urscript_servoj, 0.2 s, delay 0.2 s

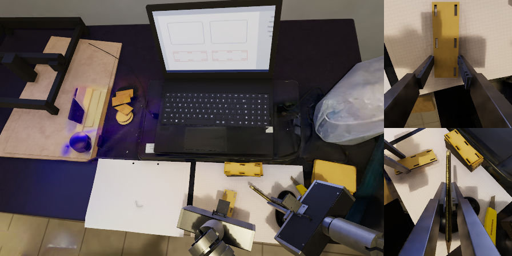R joints 134 -97 -99 -65 28 82 -43, 513 -49 74, 33 52 -79, 84 -54 0, 7. L joints -110 -120 129 -75 18 96 -33, 465 74 26, 25 -4 -97, -16 -99 0, 35. Camera 378 28 809, 39 20 -90, 14 -98 -15
servoj([2.3428, -1.6911, -1.7296, -1.1337, 0.4856, 1.4323, -0.7502]) # right
rq_move(235) # right
servoj([-1.9130, -2.0928, 2.2527, -1.3011, 0.3099, 1.6832, -0.5801]) # left
rq_move(158) # left

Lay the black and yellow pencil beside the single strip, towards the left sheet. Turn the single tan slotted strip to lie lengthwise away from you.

servoj([2.3344, -1.6812, -1.7237, -1.1503, 0.4925, 1.4377, -0.7527]) # right
rq_move(252) # right
servoj([-1.9265, -2.0830, 2.2940, -1.2867, 0.2938, 1.6840, -0.6802]) # left
rq_move(172) # left
